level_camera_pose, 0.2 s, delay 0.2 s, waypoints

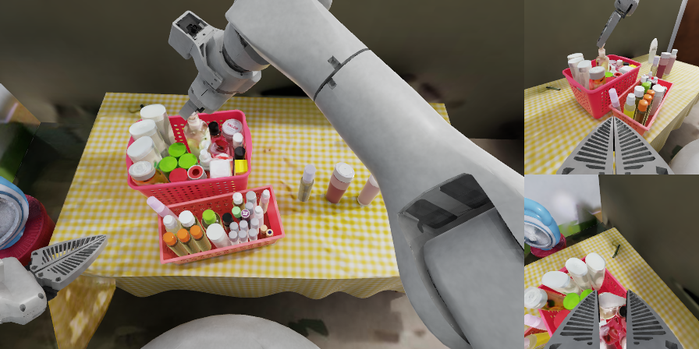R -150 488 432, -48 82 33, 55 -1 83, 47. L -307 554 164, 53 53 66, 78 0 -62, 0. Base. Camera 716, -1 88 48, 100 1 0
R462622358452582533555499583047 L423638291553553566578500438000 B500500500

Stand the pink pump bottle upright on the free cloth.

R462602358451581532555500583043 L423639291553553566578500438000
